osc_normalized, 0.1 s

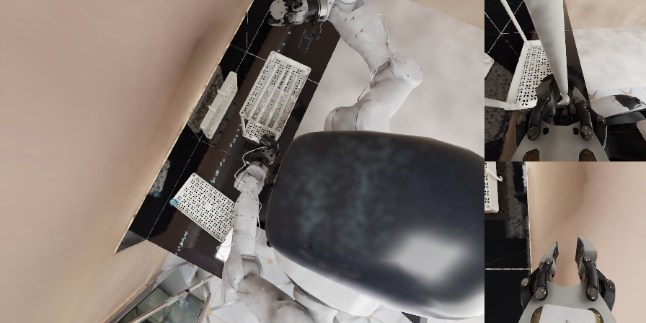R 308 -579 401, 85 52 1, 0 -1 100, 34. L 157 -270 97, -22 -93 -31, -98 22 3, 10. Camera 218 14 1062, 5 -15 -99, -95 -31 0

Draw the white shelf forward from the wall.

[0.000, 0.000, 0.000, 0.000, 0.000, 0.000, 0.43, -0.001, -0.019, -0.003, 0.000, 0.000, 0.000, 1.00]
